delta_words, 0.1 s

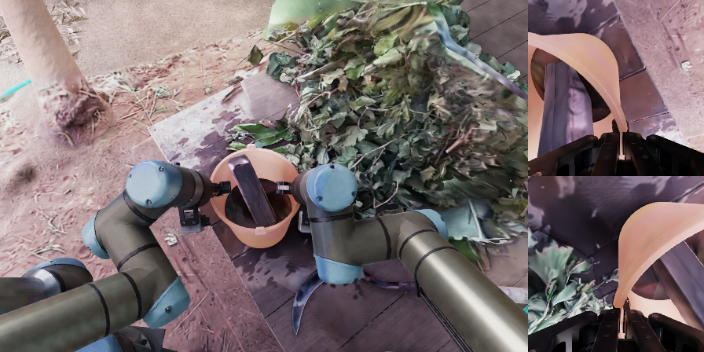R 108 799 385, -7 90 42, -100 -8 1, 4. L -94 800 377, 22 90 38, -97 25 -3, 4. Camera 949, 3 88 47, 100 -3 0

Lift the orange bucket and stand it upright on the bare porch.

R left 6 near 2 ccw 1 tipleft 1 open 40 L right 4 up 4 away 1 cw 1 tipright 1 open 40
